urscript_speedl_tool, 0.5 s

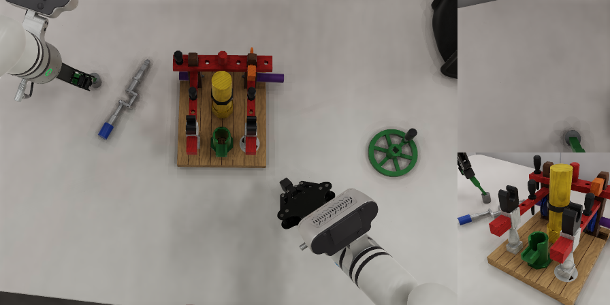R 90 959 222, -44 62 65, 83 0 55, 0. L -238 930 386, 10 97 23, 93 -1 -36, 22. Camera 1018, 0 96 28, 100 0 0

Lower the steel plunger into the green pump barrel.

speedl(in_tool([0.000, 0.000, 0.000, 0.00, 0.00, 0.00]), a=5) # right
rq_move(255) # right
speedl(in_tool([-0.002, 0.000, 0.019, 0.00, 0.00, 0.00]), a=5) # left
rq_move(167) # left
